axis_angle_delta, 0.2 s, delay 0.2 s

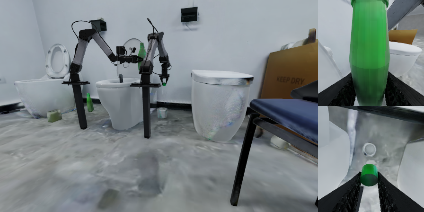R 433 -347 382, 21 6 -98, 18 -98 -2, 35. L 281 -172 607, 50 -87 -2, -87 -50 -3, 46. Camera -867 -641 527, 93 25 -28, 26 -97 0

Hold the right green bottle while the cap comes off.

right position: 1.6 1.2 -7.0; rotation: -0.19 -0.05 -0.98 6.7; gripper: 0.0
left position: -0.8 0.9 0.5; rotation: 0.06 0.86 -0.50 2.1; gripper: 0.3
